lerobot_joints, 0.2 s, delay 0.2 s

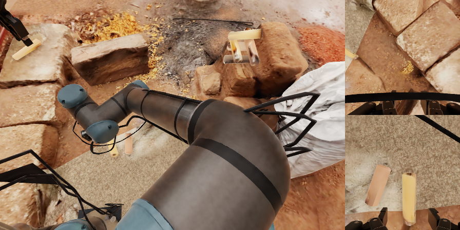R joints 130 -64 100 -124 -89 20, 362 235 127, -4 -2 -100, -34 94 0, 67. L joints 96 -69 61 -82 -90 44, 624 446 431, 0 0 -100, 61 79 0, 42. Camera 83 2 841, 45 -9 -89, -10 -99 5
{"right_j1.pos": 130.3, "right_j2.pos": -63.7, "right_j3.pos": 100.3, "right_j4.pos": -124.1, "right_j5.pos": -89.2, "right_j6.pos": 20.2, "right_grip.pos": 77, "left_j1.pos": 95.9, "left_j2.pos": -68.7, "left_j3.pos": 61.5, "left_j4.pos": -82.4, "left_j5.pos": -90.1, "left_j6.pos": 43.8, "left_grip.pos": 48}

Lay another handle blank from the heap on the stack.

{"right_j1.pos": 131.1, "right_j2.pos": -62.4, "right_j3.pos": 100.1, "right_j4.pos": -125.2, "right_j5.pos": -89.2, "right_j6.pos": 20.0, "right_grip.pos": 78, "left_j1.pos": 95.9, "left_j2.pos": -68.7, "left_j3.pos": 61.5, "left_j4.pos": -82.4, "left_j5.pos": -90.1, "left_j6.pos": 43.8, "left_grip.pos": 48}
